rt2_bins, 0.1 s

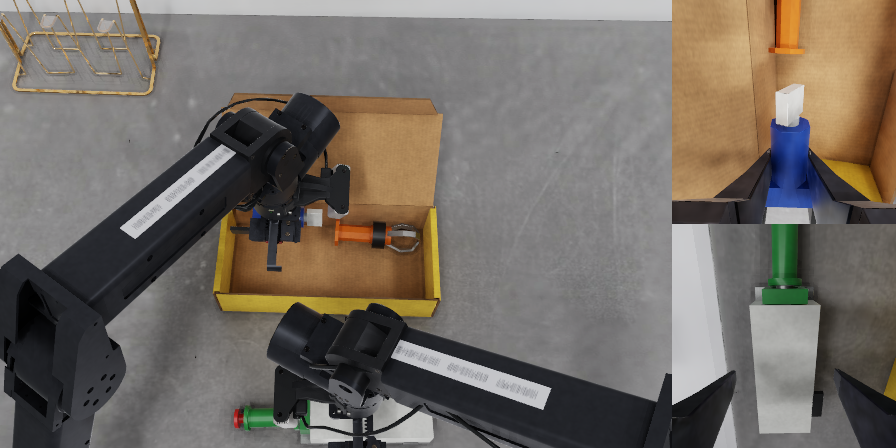R 153 -35 78, 0 0 -100, 100 1 0, 79. L 394 65 108, 22 1 -97, -97 3 -22, 26. Camera 1 -3 853, 45 -1 -89, 1 -100 1

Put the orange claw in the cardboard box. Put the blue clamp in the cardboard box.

0 128 128 128 128 128 128 23 129 129 116 129 122 129 255
